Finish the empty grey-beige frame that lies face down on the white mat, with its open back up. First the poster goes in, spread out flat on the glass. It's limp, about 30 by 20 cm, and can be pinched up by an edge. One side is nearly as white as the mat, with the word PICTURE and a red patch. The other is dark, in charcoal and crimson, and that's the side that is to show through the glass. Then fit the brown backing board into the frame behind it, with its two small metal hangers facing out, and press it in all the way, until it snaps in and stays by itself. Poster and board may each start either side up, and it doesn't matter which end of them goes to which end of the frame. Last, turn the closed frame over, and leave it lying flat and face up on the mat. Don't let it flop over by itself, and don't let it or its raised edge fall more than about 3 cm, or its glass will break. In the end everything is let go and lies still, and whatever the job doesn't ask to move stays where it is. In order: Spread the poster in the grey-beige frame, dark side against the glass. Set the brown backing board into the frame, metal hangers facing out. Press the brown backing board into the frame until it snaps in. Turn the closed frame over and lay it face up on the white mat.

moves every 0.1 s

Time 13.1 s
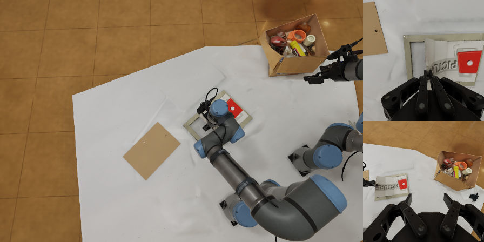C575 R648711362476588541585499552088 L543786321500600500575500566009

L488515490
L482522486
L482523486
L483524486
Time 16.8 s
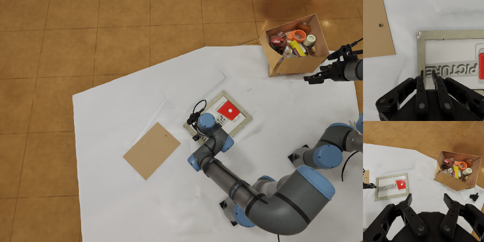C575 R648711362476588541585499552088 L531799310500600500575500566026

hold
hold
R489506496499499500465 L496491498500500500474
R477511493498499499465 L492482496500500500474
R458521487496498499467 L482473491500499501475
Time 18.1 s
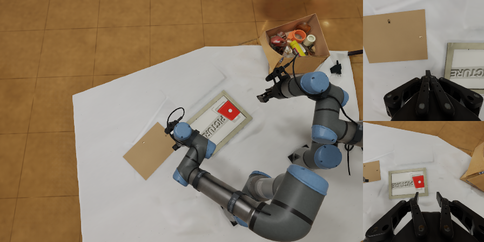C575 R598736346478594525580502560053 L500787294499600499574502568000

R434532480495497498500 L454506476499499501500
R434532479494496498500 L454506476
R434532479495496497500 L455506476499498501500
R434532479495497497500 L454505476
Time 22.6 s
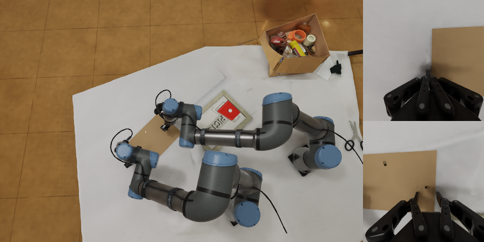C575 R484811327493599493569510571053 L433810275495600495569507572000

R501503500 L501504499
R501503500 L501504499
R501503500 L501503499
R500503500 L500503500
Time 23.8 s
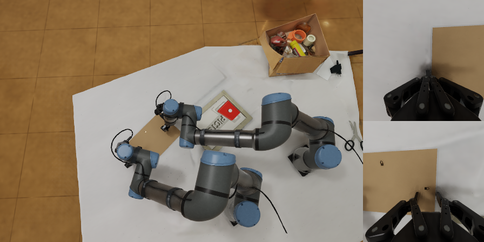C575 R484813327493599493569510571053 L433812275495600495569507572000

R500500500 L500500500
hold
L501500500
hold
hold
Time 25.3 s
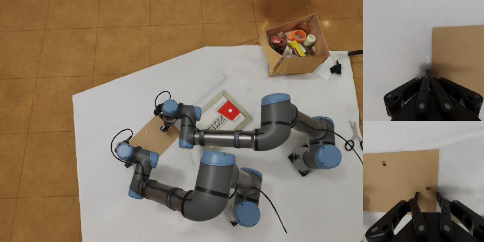C575 R482813326493599493569510571053 L433812275495600495569507572000

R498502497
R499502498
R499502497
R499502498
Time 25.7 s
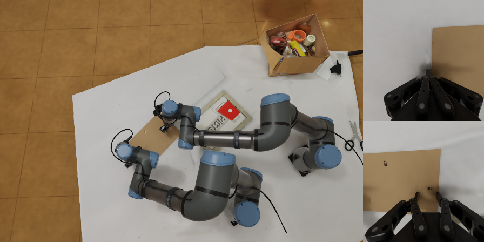C575 R482813325493599493569510571053 L433812275495600495569507572000

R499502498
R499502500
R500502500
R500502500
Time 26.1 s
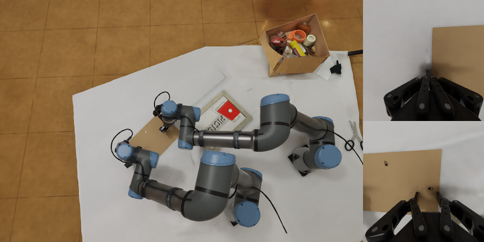C575 R482813325493599493569510571053 L433812275495600495569507572000

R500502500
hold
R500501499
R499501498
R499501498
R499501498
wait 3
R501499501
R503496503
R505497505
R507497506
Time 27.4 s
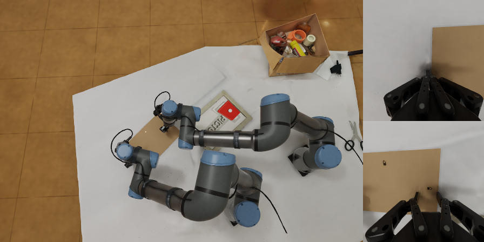C575 R482813325493599493569510571053 L433812275495600495569507572000

R505499504
R502500503
R500501501
R500501501
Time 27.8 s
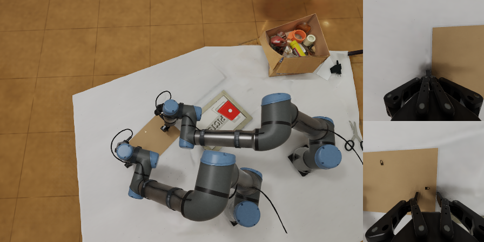C575 R483814326493599493569510571053 L433812275495600495569507572000

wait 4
R500500500
R499500499
R498500498
R498500498
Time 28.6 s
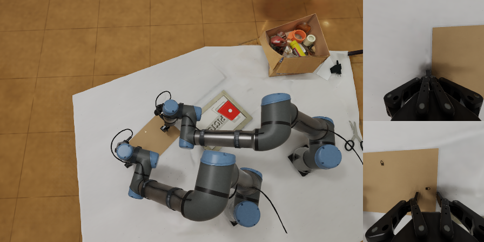C575 R483814326493599493569510571053 L433812275495600495569507572000

R498500498
R498500498
R498500498
R498500498
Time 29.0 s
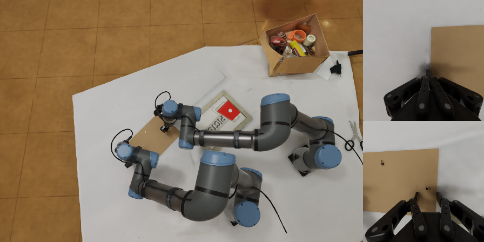C575 R483814325493599493569510571053 L433812275495600495569507572000

R498500498
R498500498
R498500498
R499500498
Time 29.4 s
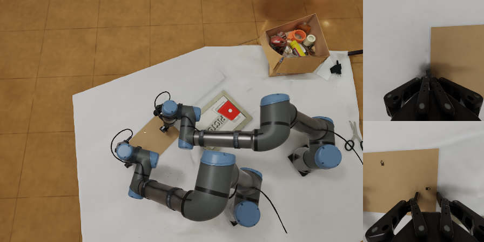C575 R482814325493599493569510571053 L433812275495600495569507572000

R499500498
R499500498
R499500498
R499500498
R499500498
R499500498
R498497497
R498494496
R498490496499499501500
R497487497
R497481497497499504500
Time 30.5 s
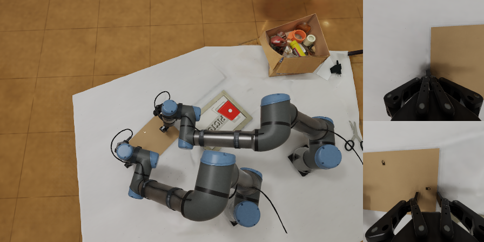C575 R482812325493599492569510572053 L433812275495600495569507572000

R497479497496500505500
R497475496494500507500
R496475496493500507500
R496475496492500507500
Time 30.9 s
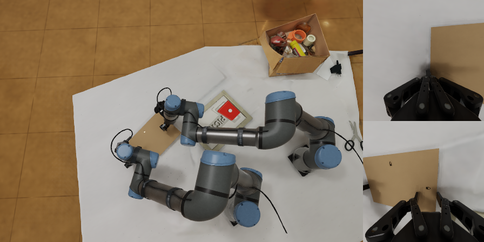C575 R482805325486598485568520570053 L433812275495600495569507572000

R496476496492500507500
R496477495493500507500
R496477495493499508500
R496477495493499508500
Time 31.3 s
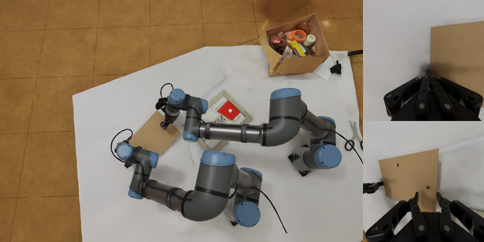C575 R481799324480595478567530568053 L433812275495600495569507572000

R496477495493499508500
R496478494493500507500
R496479494493500507500
R496478494492500507500
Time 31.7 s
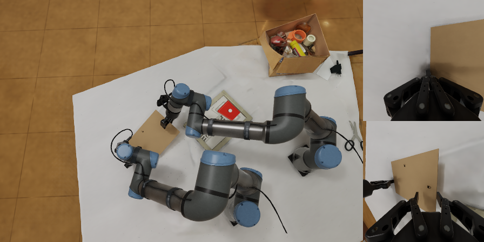C575 R480792324471591470563542565053 L433812275495600495569507572000

R496478494492499508500
R496478493493499507500
R496479493493499507500
R495479493493500507500
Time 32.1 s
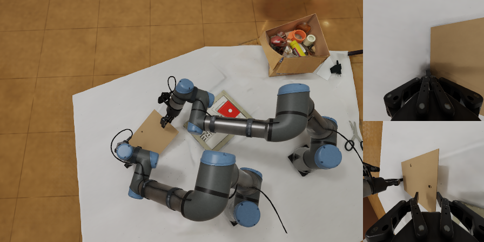C575 R479785322464585462559553561053 L433812275495600495569507572000

R495480493492500507500
R496480493493500507500
R496480493493499507500
R496481492493499507500
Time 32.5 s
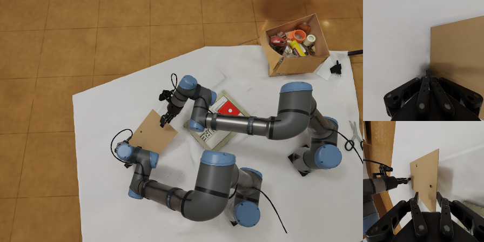C575 R477778321457578455554563556053 L433812275495600495569507572000

R495482493493500507500
R495482493493500507500
R495482492493500507500
R496482492493499507500 L502500501
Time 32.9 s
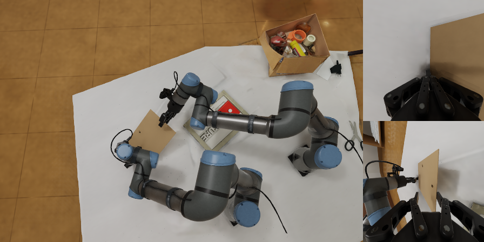C575 R476772319450570449548572550053 L433812275495600495569507572000

R496485492493500506500 L502500501
R496486493493500506500 L502500501
R496488494493500506500 L502500501
R496488494493499506500 L502500501
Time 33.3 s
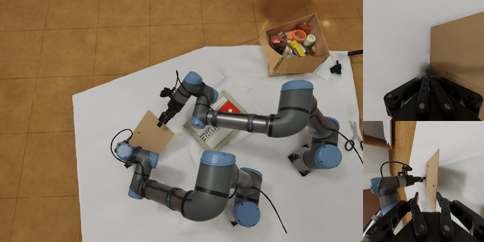C575 R474766317445561443542579544053 L433812275495600495569507572000

R495488494493499505500 L502500501
R495488494494500505500 L501500501
R495488494494500505500 L501500501
R496490494495500505500 L502500501
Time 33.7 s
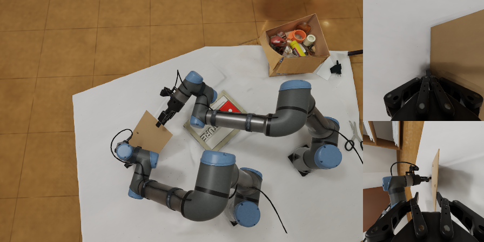C575 R472762315441553439536585538053 L433812275495600495569507572000

R496491494495500504500
R495491494495500504500
R495491494495500504500
R495492494495500504500
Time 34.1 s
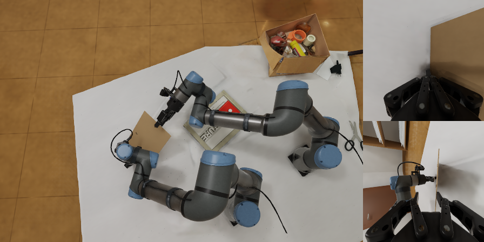C575 R471758314438545436532589533053 L433812275495600495569507572000

R496493495496500504500
R495493494496500504500
R495493494496500504500
R495492494496500503500
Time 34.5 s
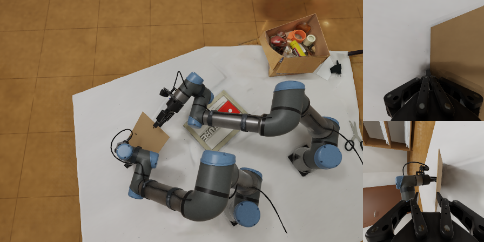C575 R469755312436539434527592528053 L433812275495600495569507572000

R495493493496500503500
R495493493496499503500
R494492493496500504500
R494493493496499503500
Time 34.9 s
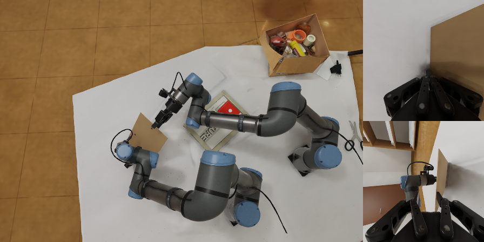C575 R468752310435533432523594524053 L433812275495600495569507572000

R494493493497500503500
R494494493497500503500
R494492494497500504500
R494493494497500503500
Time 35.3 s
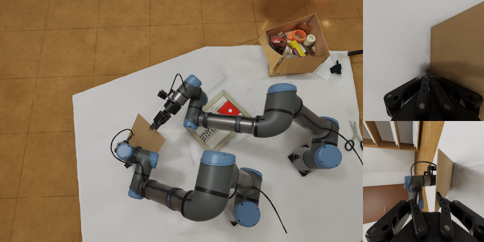C575 R465750308433527431519596520053 L433812275495600495569507572000

R495494494497500503500
R495498494
R495502494500500500500
R496508494505499495500
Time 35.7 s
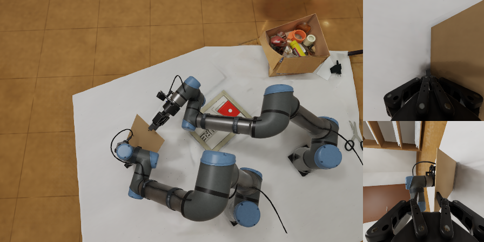C575 R464749306432525431517597518053 L433812275495600495569507572000

R497512495510499490500
R501513500516500485500
R504515503520500482500
R507517506522500480500
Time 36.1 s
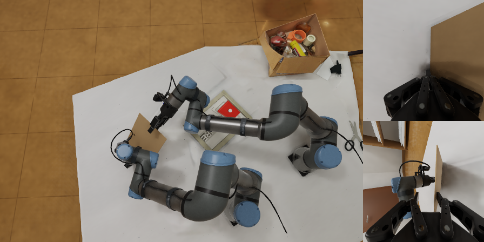C575 R464757306441552438537586536053 L433812275495600495569507572000

R508518508522499481500
R507512508517500485500
R506508506513500489500
R503502503507500494500
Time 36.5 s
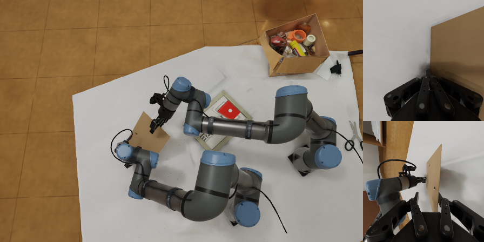C575 R466762309452572450551569551053 L433812275495600495569507572000

R501498501503500498500
R500495500
R500496499
R501497500
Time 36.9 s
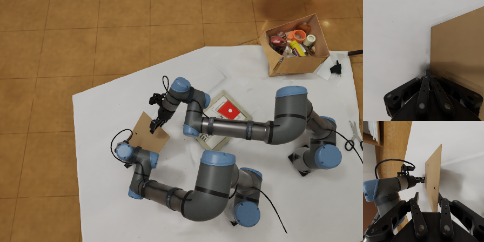C575 R466763309454574452552567553053 L433812275495600495569507572000

R500497500
R500498500
hold
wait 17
R500500500500500500460
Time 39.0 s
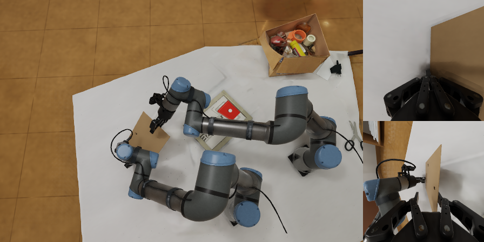C575 R466762309453574452552567553053 L433812275495600495569507572000

R500500500500500500460
R500500500500500500460
R500500500500500500467
R500500500500500500483
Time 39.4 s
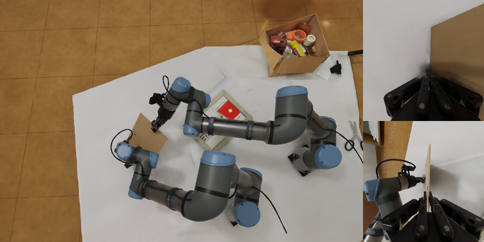C575 R466762309453574452552567553009 L433812275495600495569507572000

R500500500500500500492
hold
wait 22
R513492505 L496489496
R527485509499500501497 L491477491
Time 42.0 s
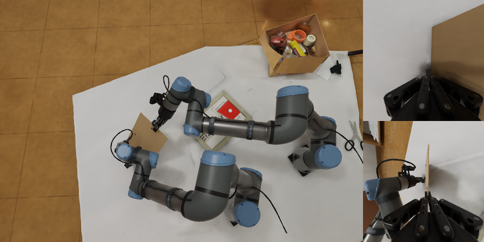C575 R469760310453574452552567553003 L432811274496600495569507572000

R548481516497501503497 L483456483
R558484520496501504497 L478444478
R567491523496501504497 L497437485
R568494523497501503497 L520438496501500500500
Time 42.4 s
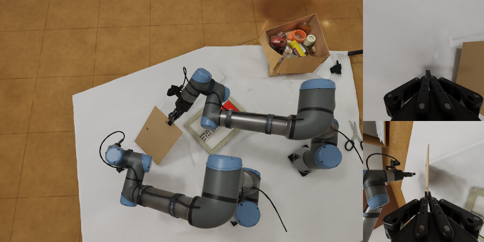C575 R486755316450570449549571550003 L428795268496600495569506572000

R569499523496501503497 L546447509502500499500
R569500524496501504497 L557456515503500498500
R568504524496501504497 L560465518503500498500
R568504523497502504497 L558466518502500498500
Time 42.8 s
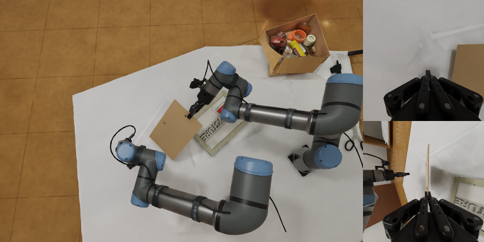C575 R514755325445565447546576545003 L449777273498600498569502572000

R568507523496502504497 L548472515
R569507523496502504497 L541476513501500499500
R569510524496501504497 L528483509
R568511523497501504497 L522487507501500499500
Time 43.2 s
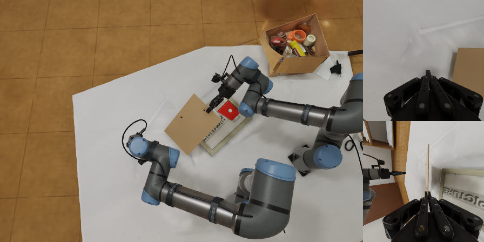C575 R539758333441559445543581541003 L462770278500600499570501572000

R567513523496501504497 L511493503
R567514522496501503497 L505496501
R566517522496501503497
R564519521497501503497
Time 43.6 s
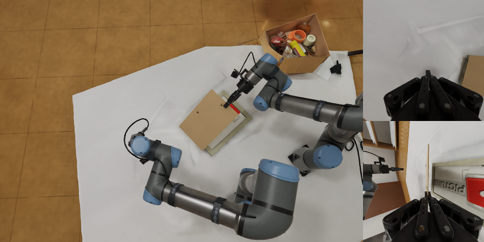C575 R563763341438554443540584536003 L464769278500600500570500572000

R554521518497501503497
R544521514497501503497
R530518510
R523517507
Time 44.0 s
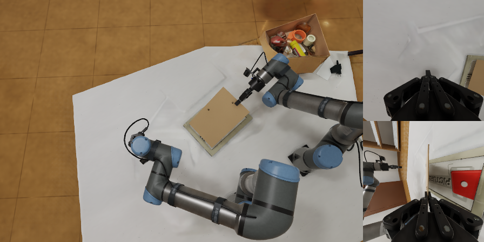C575 R577769346435550443537586534003 L464768278500600500570500572000

R511510503
R506506501
R501502499
R501502499
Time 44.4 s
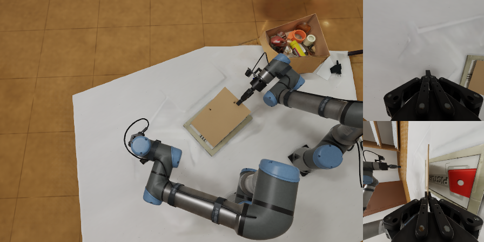C575 R580771347435550443537586534003 L464768278500600500570500572000

R500502499
R500502499
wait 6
R501503500499501501497
R501505500
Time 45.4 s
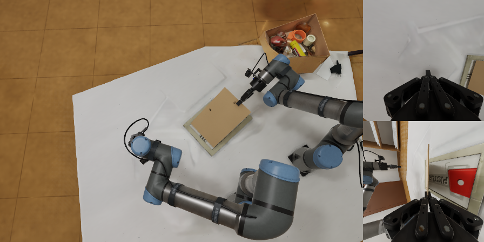C575 R580772347435550443537587533003 L464768278500600500570500572000

R502508500
R501508500499500501497
R501511500
R500513500498500502497
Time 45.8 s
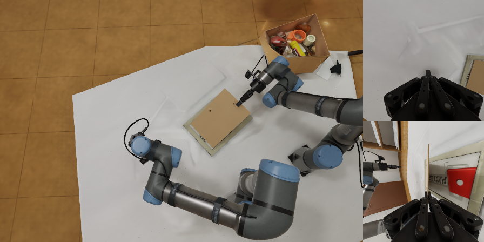C575 R580775347434548442536588531003 L464768278500600500570500572000

R501514500499500502497
R501514501498500503497
R501512501498500503497
R500512501497500503497
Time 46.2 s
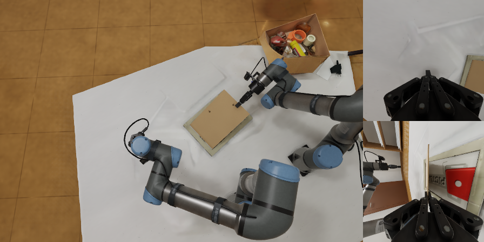C575 R580780347433544441533590529003 L464768278500600500570500572000

R500511500498500503497
R500510500498500503497
R501506500
R501503501
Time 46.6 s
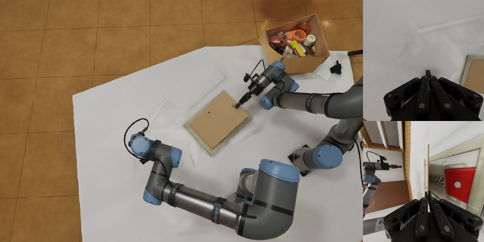C575 R580783346431541440530591527003 L464768278500600500570500572000

hold
hold
R503507503504500495540
R505513504508500491540
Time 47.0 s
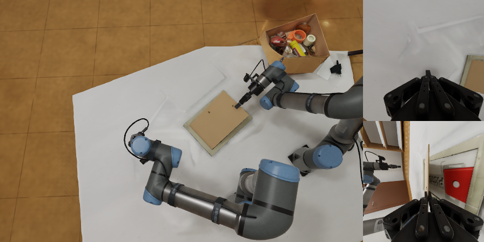C575 R581784347433544441533590529012 L464768278500600500570500572000

R506526506514500484540
R505532505518500480527
R506538505520500478515
R506537505520500479500
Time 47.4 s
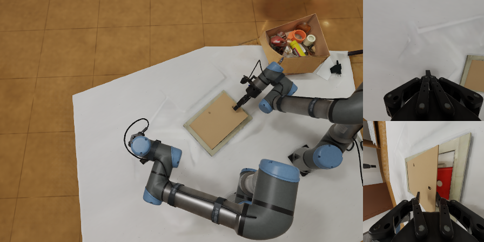C575 R583794348445567451551574544045 L464768278500600500570500572000

R505533505516500483500
R504528505513500486500
R507517507508500491500
R510509509506500494500
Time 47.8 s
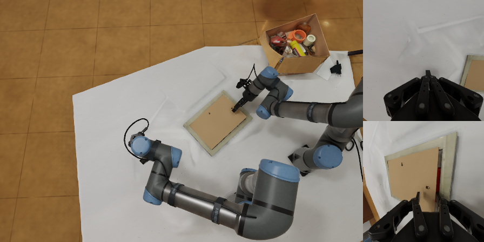C575 R585806351460584465563554556046 L464768278500600500570500572000

R512497510503500496500
R510488510503500498500
R496480500505500495500
R483476491507500493500
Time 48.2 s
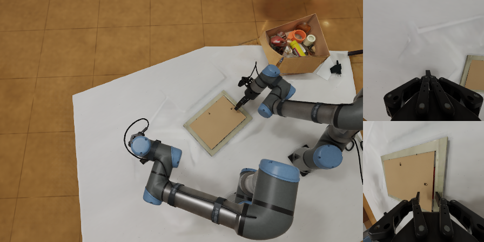C575 R587802352465588469566547558046 L464768278500600500570500572000

R464483477512500487500
R457492473514500485500
R450500467517500482500
R450499469517500482500
